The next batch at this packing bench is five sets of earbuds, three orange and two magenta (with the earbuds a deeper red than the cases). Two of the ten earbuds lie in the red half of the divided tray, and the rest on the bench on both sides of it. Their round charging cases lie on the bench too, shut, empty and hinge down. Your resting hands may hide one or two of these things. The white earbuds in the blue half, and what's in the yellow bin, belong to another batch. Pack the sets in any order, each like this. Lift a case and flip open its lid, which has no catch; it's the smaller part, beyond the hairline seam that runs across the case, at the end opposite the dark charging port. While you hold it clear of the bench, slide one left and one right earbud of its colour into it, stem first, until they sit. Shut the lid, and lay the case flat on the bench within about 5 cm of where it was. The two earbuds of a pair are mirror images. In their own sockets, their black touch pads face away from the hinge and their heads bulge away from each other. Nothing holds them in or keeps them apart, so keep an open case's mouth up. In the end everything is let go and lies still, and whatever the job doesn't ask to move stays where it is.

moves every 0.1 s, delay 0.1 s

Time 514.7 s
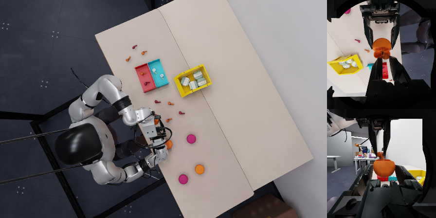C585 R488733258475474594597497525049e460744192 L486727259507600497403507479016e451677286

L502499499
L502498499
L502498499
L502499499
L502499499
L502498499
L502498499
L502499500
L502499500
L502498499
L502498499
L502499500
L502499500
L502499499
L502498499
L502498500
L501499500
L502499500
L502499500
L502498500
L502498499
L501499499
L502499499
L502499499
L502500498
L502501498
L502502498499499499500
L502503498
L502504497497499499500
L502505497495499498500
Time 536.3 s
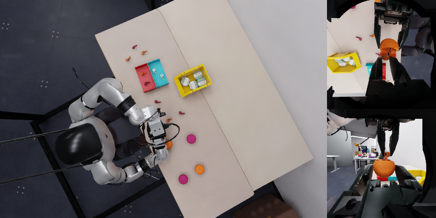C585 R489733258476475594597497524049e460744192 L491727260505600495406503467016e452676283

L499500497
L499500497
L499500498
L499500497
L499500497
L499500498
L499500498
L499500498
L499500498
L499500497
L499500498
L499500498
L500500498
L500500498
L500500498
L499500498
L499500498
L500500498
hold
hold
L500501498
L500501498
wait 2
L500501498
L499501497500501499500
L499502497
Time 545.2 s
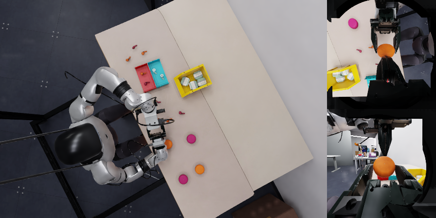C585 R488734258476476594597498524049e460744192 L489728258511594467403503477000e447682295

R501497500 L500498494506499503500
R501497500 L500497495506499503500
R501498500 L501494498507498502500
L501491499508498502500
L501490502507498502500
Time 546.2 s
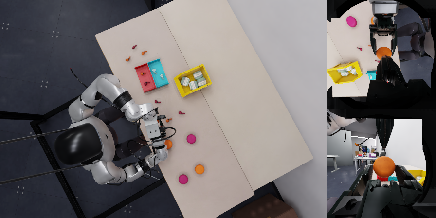C585 R488733258476475594597497525049e460744192 L489723254507598479403502477000e450676286

L501500503
L501500503
L502500503
L501500503
L502500503
L502500503
L502500503
L502500502
L502500502
L502500503
L501500502
L501500503
L501501502
L501501502
L501500502
L501500502
L501500502
L501500502
L501500502
L501500502
L501501502
L501501502
hold
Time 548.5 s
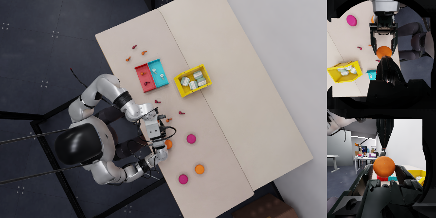C585 R488733258476475594597497524049e460744192 L489723255507598480403502476000e450676286

hold
R501503498499502501490
R501506496498504502490
R504512490496510504490
R506517486493514506490
R510516482491517507490
R513513481491518507490
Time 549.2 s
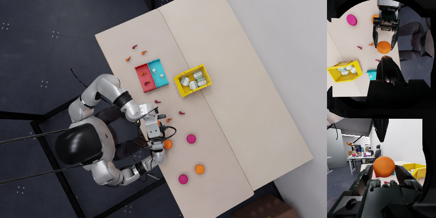C585 R490738254490480597599505511049e455744187 L489723255507598481403502476000e450676286

R515509479491519506490
R517507477491519506490
R518506476491519507490
R519505475491519508490
R519505474492519508490
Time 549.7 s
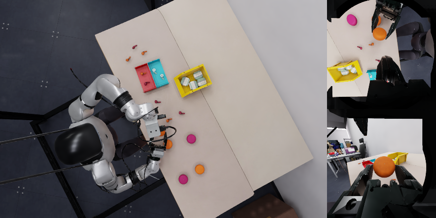C585 R497742244520495598597515481049e447742179 L489723255507598481403502476000e450676286

R518505474492519507490
R518506474491519507490
R518506474491519508490
R518507473491520508490
R518507472491520508490
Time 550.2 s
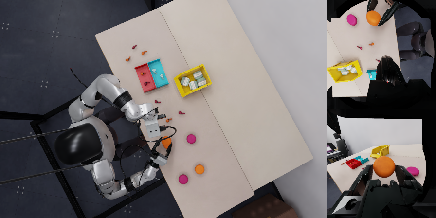C585 R505744233547511587585521451049e443739174 L489723255507598481403502476000e450676286

R518507472490520508490
R517508471490519508490
R517508471491519509490
R517509470491520509490
R517509470490520509490
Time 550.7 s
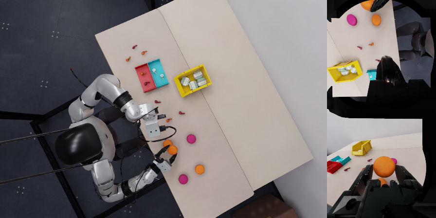C585 R513747221568529567564522426049e442737172 L489723255507598481403502476000e450676286

R517508470490520508490
R517508470490520508490
R516509470490520508490
R514513473490520509490
R513517476489520509490
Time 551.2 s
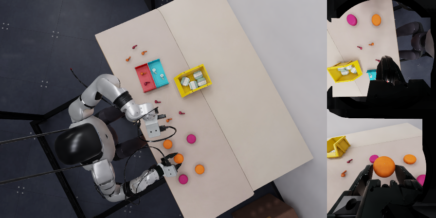C585 R521750211580545540537516409049e446737173 L489723255507598481403502476000e450676286

R511524482490520509490
R508530486490519510490
R505531490490517509490
R505528490490516508490
R502520492493511505490
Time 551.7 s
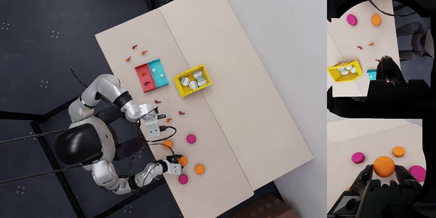C585 R526758206581557513510508401049e451741179 L489723255507598481403502476000e450676286

R502518493494508504490
R502516494495506503490
R502513495496505502490
R501511495497504502490
R501510496497504501490
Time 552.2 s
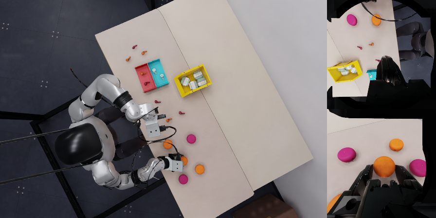C585 R527765205579562501500502400049e453743183 L489723255507598481403502476000e450676286

R502509497497504501490
R501509496497503500490
R501508496
R500507497
R499506498
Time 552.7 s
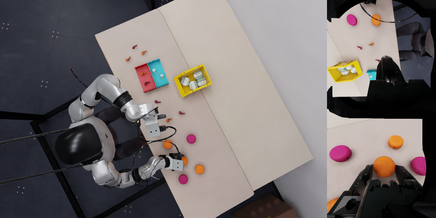C585 R527768205578562497496500400049e453744185 L489723255507598481403502476000e450676286

R499504498499500501520
R499503497499500501520
R499503497499500501516
R500503497
R499503496
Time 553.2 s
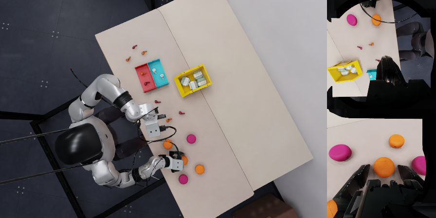C585 R527768205578562497496500400067e453744185 L489723255507598481403502476000e450676286

R499503496
R500502497
R500502497
R499502496
R499502497
R500502497
R499502497
R499502497
R500502497
R500502497
R499502497
R499502496
R500502497
R500502497
R499502497
R499502497
R499502497
R499502497
R500501497
R500501497
R500501497
R500501498
R500501498
R500501498
R500501498
R500501498
R500501498
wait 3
R498496500
R497492500
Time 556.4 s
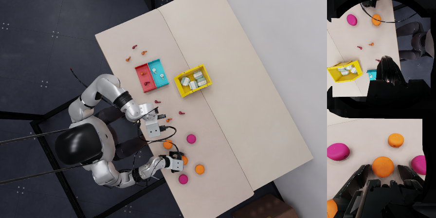C585 R527769204578563497496499400067e453744185 L489723255507598481403502476000e450676286

R492481502
R489473504
R481474511501498499500
R475479518501496499500
R470488526501495500500
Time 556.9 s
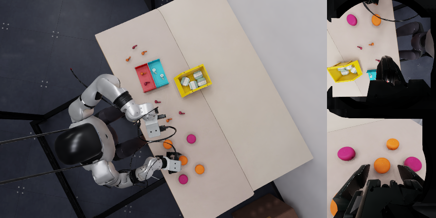C585 R522761205578563496496498400067e452744185 L489723255507598481403502476000e450676286

R469493529501494500500
R475498526501495500500
R476499525501495499500
R477499524501495499500
R480499521501496499500
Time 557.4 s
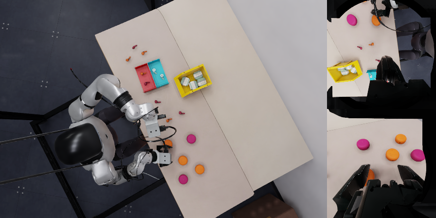C585 R511760215578563501502499400067e445747188 L489723255507598481403502476000e450676286

R484498519501496499500
R485499517501497500500
R486499515501497500500
R489499512
R491500511
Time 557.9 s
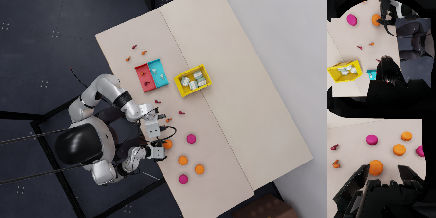C585 R504759221578562504506498400067e442747190 L489723255507598481403502476000e450676286

R492499510502498500500e499499496
R491500510502498500500e499498495
R490500511502497500500
R492500510502498501500
R494499507
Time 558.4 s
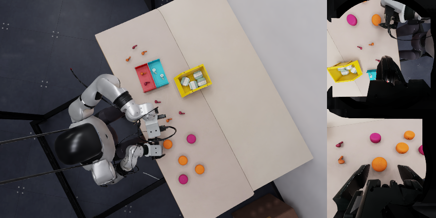C585 R501760223578562505508498400067e441747189 L489723255507598481403502476000e450676286

R494499507
R494500507
R496500505
R497500504
R497500504
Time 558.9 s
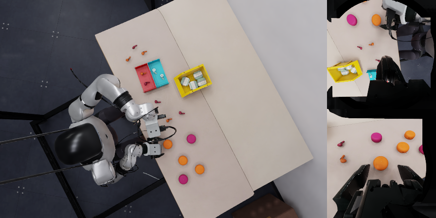C585 R501760224578562505508498400067e440747189 L489723255507598481403502476000e450676286

R497499504
R497499504
R497500504
R497500505
R497500505
R497500505
R497500504
R497500504
R498500504
R498500504
R497500504
R497500504
R497500504
R497500504
R498500504
R498499503
R498499503
R498499503
R498500503
R498500503
R498500503
R500502503
R502504504502499500500
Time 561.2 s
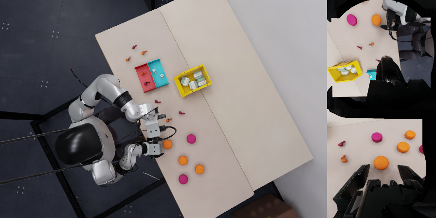C585 R500760224578562505508498400067e440747190 L489723255507598481403502476000e450676286

R507511504
R510515503
R508512502
R508510503
R508509503
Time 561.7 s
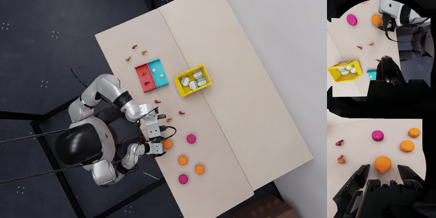C585 R503764226578562507509500400067e441747189 L489723255507598481403502476000e450676286

R508509502
R505507501
R505506501
R505506502
R506506502
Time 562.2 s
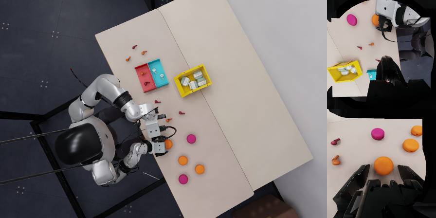C585 R506767226578562507509500400067e442747189 L489723255507598481403502476000e450676286

R504504501
R503503501
R503503501
R502502501500499500460
R501500501500499500460
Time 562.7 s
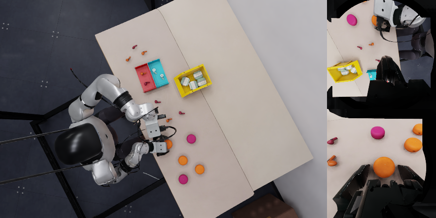C585 R507769226578562507509500400060e443747190 L489723255507598481403502476000e450676286

R501499501500500500460
R501500502500500500460
R500500502501500500460
R500500501501500500460
hold
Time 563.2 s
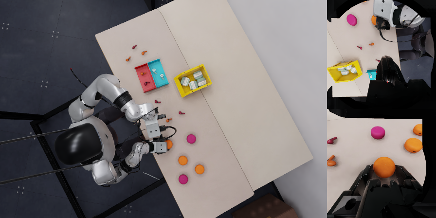C585 R508769226578562507509499400048e444747189 L489723255507598481403502476000e450676286

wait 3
R500496501500498500490
R500493501500496500490
R500491501500489500490
R500490502501484500490
R499493502501480500490
R498496503501478501490
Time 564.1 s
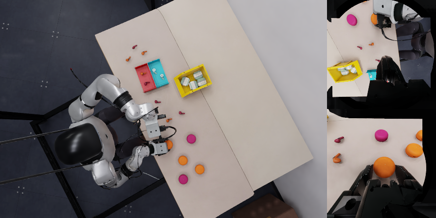C585 R508767226577562517523499403048e445745184 L489723255507598481403502476000e450676286

R499498502501478500490
R500497503501478500490
R501497502502479500490
R502498500501479500490
R502498499501479500490
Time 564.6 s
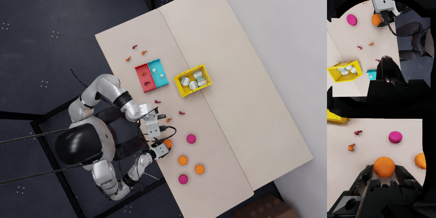C585 R506766227564563544556500417048e449737173 L489723255507598481403502476000e450676286

R504497498501480499490
R504497498501481499490
R504497498500481499490
R505499497500483498490
R505500498500486498490
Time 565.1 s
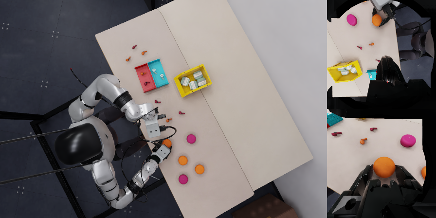C585 R505766228546563563580501440048e454730168 L489723255507598481403502476000e450676286

R504503497500489499490
R505503497500491499490
R505504496500494499490
R506504496500497498490
R506502496
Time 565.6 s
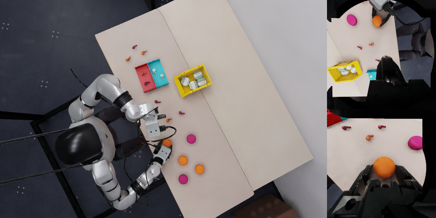C585 R505768228535563570589502454048e456728168 L489723255507598481403502476000e450676286

R506500497
R506500497
R506500497499501499522
R505500496499501499522
R505500496499501500518
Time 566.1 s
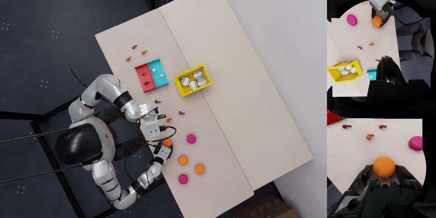C585 R505769228534562571590501456059e456729168 L489723255507598481403502476000e450676286

R505499496
R506499496
R506498496
R506498496
R505498496
R505498496
R506498496
R506498496
R505498496
R505498496
R506498496
R506498496
R506498496
R506498496
R506498496
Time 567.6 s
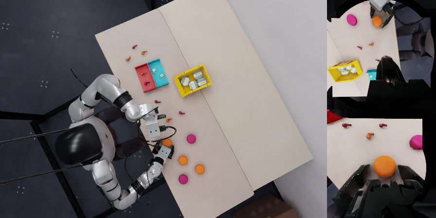C585 R505770228533562571590502456069e456729168 L489723255507598481403502476000e450676286

R505497497
R504498498
R502499499
R502499499
R501499499
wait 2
R501498500500503499500
R500498500500506500500
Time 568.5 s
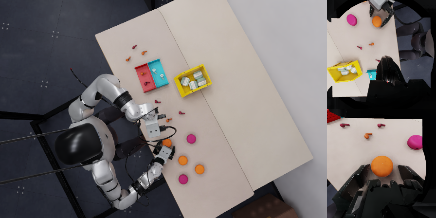C585 R506769227535563570589501455069e456729168 L489723255507598481403502476000e450676286

R498496501500512500500
R497495501501516500500
R496493501501519500500
R496492501501521500500
R495493501500522500500
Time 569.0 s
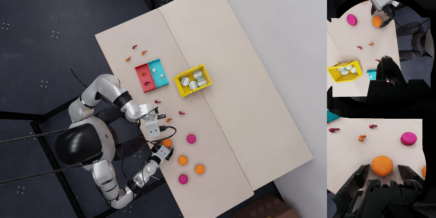C585 R506768227550562560577500436069e452731169 L489723255507598481403502476000e450676286

R495493501500521500500
R494494500500521500500
R493495499500521500500
R493495500499521500500
R492495501499520501500
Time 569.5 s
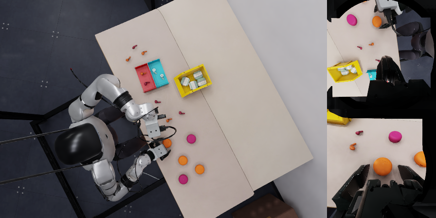C585 R505765226568562540550500413069e446738174 L489723255507598481403502476000e450676286

R493497502499519501500
R494499502500517501500
R498504504500512500500
R502506504499507500500
R503507504499504500500
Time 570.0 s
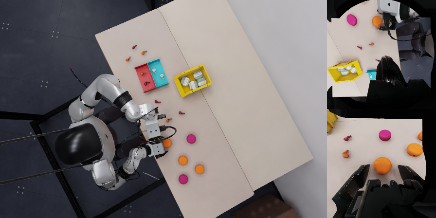C585 R504765226576562520525500403069e443745183 L489723255507598481403502476000e450676286

R501507504
R501507505
R502506506
R502505506
R501505506
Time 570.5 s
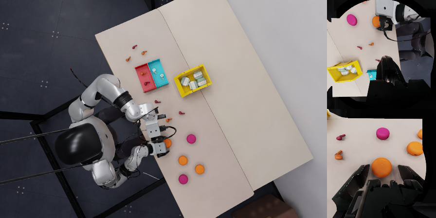C585 R506768226577562516521499402069e444746185 L489723255507598481403502476000e450676286

R500504506
R499503506501498500460
R498501506501498500460
R497500505501498500460
R497500505501499500460
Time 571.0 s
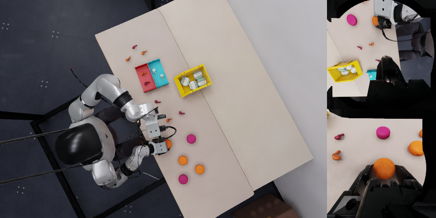C585 R507769227576562516522499402049e444746185 L489723255507598481403502476000e450676286

R497500505501499500460
R497500505501499500460
R497500505
R497500505
R498500503
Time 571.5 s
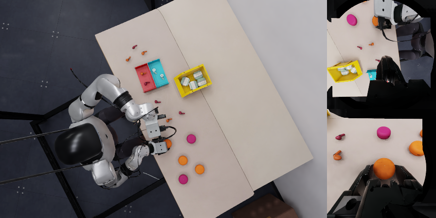C585 R507769227576562517522500402049e444746185 L489723255507598481403502476000e450676286

R498500502
R498500502
R498500502
R499500502
R499500502
R499500502
R499500502
R499500502
R499500502
R499500502
hold
R498496501
R497493500
R496485500503494498490
R496479500506490496490
